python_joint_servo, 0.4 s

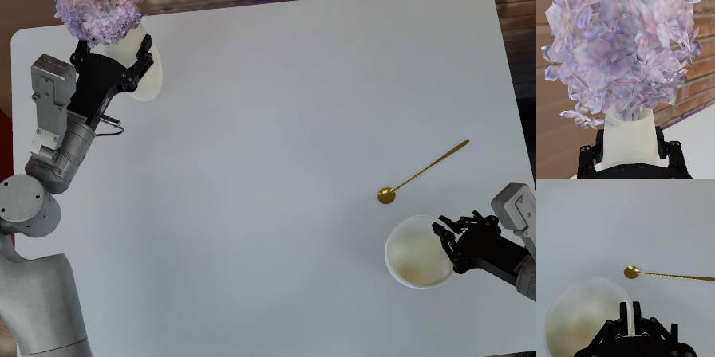R joints -40 21 26 -125 7 31 55, 301 -239 91, 59 54 -60, 62 -78 -10, 7. L joints -8 7 -5 -91 -3 14 -35, 584 173 192, 88 -46 -9, -47 -88 0, 58. Camera 165 22 1010, 24 -3 -97, -11 -99 0
right.servo_j([-0.696, 0.359, 0.459, -2.181, 0.114, 0.538, 0.966])
right.gripper.move(0.007)
left.servo_j([-0.145, 0.116, -0.084, -1.596, -0.058, 0.248, -0.605])
left.gripper.move(0.058)

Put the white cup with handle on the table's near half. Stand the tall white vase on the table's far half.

right.servo_j([-0.703, 0.241, 0.148, -2.335, -0.049, 0.645, 0.761])
right.gripper.move(0.000)
left.servo_j([-0.160, 0.056, 0.119, -1.597, -0.040, 0.250, -0.496])
left.gripper.move(0.039)
